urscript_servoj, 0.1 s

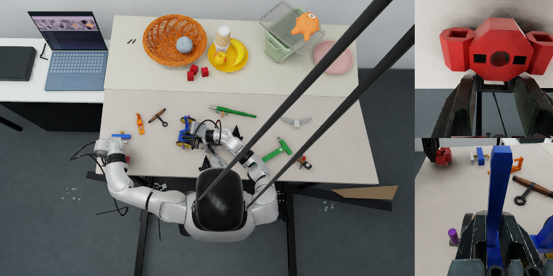R joints -50 -12 36 11 23 24 39, 288 131 76, 12 93 -35, 99 -13 0, 10. L joints -47 80 -44 30 -1 77 -84, 175 393 20, -17 -1 -99, -1 -100 2, 31. Camera -37 39 1046, 31 0 -95, 1 -100 1
servoj([-0.8760, -0.2061, 0.6329, 0.1989, 0.3951, 0.4103, 0.6769]) # right
rq_move(224) # right
servoj([-0.8127, 1.4028, -0.7625, 0.5224, -0.0099, 1.3429, -1.4724]) # left
rq_move(157) # left

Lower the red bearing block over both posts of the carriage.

rq_move(255) # right
servoj([-0.8191, 1.4108, -0.7714, 0.5336, -0.0120, 1.3368, -1.4740]) # left
rq_move(255) # left
